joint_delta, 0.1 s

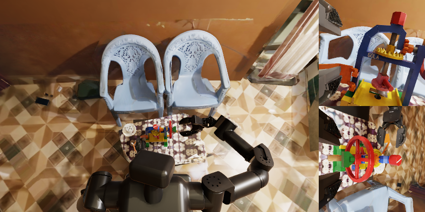R joints -51 -67 73 -100 -35 0 50, 404 -156 257, 2 77 -64, 100 4 7, 55. L joints 9 32 -63 -112 -38 57 45, 341 123 188, 99 4 -10, -9 -23 -97, 66. Camera 35 -27 1405, 43 2 -90, 2 -100 -1

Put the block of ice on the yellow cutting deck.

L525486551421544525478501
